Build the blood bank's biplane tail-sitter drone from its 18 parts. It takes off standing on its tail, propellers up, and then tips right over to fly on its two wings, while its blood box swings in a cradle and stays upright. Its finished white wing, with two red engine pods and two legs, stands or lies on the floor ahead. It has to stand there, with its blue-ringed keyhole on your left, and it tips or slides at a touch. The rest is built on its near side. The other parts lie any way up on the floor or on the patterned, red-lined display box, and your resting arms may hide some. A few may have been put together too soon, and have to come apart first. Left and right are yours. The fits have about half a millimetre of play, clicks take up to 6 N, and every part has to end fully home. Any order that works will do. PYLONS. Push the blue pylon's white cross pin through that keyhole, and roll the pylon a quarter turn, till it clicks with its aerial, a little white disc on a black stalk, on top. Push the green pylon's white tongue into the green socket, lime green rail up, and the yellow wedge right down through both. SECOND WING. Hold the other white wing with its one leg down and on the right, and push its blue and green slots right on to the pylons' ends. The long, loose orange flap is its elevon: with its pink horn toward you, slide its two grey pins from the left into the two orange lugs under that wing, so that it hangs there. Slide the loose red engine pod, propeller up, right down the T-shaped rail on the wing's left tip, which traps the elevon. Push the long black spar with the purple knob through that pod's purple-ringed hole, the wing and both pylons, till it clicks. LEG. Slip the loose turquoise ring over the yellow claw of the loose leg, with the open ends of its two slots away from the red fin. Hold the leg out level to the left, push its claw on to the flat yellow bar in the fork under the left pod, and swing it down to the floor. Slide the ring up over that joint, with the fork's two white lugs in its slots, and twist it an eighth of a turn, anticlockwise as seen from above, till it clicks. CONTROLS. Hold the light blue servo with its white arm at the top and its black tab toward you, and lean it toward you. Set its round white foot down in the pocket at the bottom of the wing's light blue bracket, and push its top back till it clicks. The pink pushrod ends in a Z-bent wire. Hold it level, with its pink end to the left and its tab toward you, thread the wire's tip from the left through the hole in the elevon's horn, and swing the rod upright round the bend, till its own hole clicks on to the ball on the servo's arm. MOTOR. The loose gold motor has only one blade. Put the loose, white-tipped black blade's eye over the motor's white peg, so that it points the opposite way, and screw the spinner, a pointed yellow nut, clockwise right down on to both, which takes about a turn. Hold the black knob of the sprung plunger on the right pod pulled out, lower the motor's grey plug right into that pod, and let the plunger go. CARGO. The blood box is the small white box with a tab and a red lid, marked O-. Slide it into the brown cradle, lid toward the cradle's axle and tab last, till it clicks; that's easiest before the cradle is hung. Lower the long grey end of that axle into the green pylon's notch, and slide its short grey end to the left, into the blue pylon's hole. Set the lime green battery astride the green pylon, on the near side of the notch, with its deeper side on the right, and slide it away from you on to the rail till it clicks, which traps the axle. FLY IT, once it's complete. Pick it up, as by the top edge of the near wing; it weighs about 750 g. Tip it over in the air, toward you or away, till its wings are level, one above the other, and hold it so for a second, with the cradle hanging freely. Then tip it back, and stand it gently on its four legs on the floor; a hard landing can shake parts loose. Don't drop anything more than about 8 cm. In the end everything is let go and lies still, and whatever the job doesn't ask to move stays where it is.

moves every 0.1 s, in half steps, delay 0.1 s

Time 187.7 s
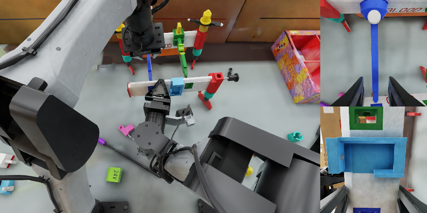C564 R503601314517500599499600500062 L491594335505597526599492510033

R494518515
R495516511500494497490
R493516507500492497490
R494514505500492497490
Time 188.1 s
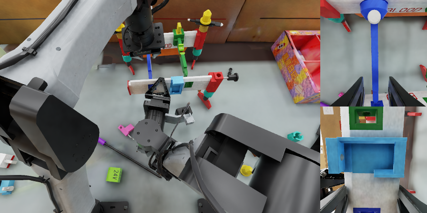C564 R503601315518500598498600501062 L491594335505597526599492510033

R494514505498492496490
R494516505498494496490
R495516504498494496490
R496512502
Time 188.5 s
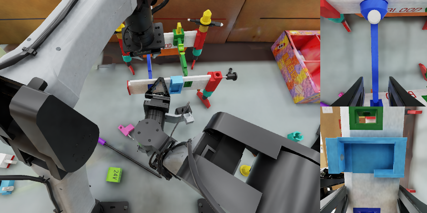C564 R503602316517500599498600501062 L491594335505597526599492510033

R499504502
R500504500
R501504498
R502504497
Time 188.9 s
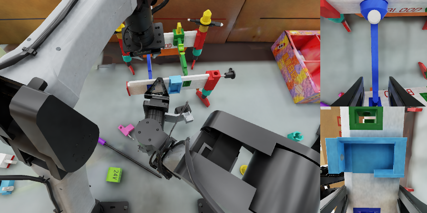C564 R502603316515500599499600501062 L491594335505597526599492510033

R502504497
R502504497
R501504498
R501504498
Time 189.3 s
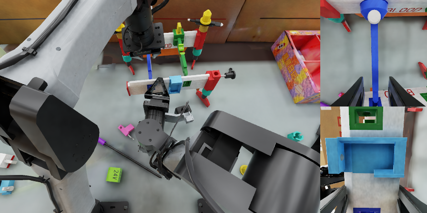C564 R503603316515499599498600501062 L491594335505597526599492510033

R501504498
R501504498
R501504498 L500516503
R501504498 L501532508
R503504500 L501526508
L502520514
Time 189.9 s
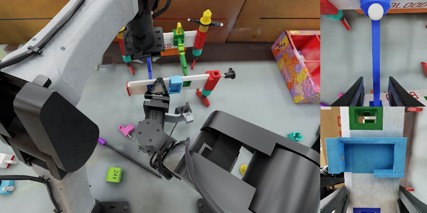C564 R502603316515499599499600501062 L491598335504597524599494510033

L503516517
L501522516
L504512512
L504510512
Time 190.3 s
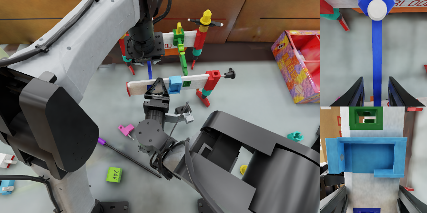C564 R502603316514499599499600501062 L491602336504597524599493511033

L504512512
L502516511
L502516511
L502518511
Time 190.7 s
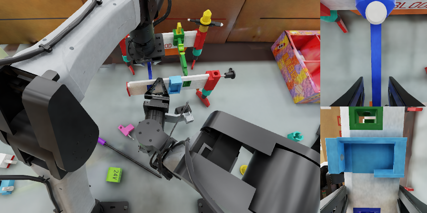C564 R502603316514500599499600501062 L491604337504597525599493511033

L503516509
L503510507502500501476
L501504506502500501476
L501500506502500501488
